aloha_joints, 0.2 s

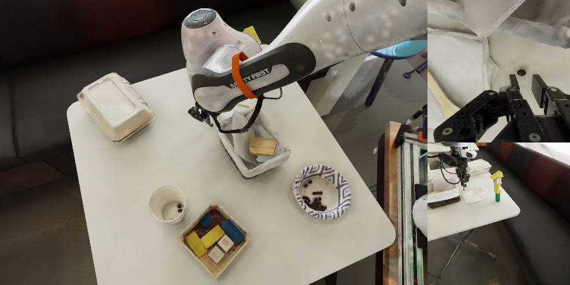R joints -9 43 -2 -93 5 132 17, 659 -127 37, -6 5 -100, 53 85 1, 23. Camera 518 292 755, 14 -43 -89, -96 -28 -1
[-0.166, 0.747, -0.040, -1.621, 0.094, 2.301, 0.290, 0.26]

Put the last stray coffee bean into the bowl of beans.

[-0.157, 0.780, -0.052, -1.601, 0.106, 2.308, 0.333, 0.26]
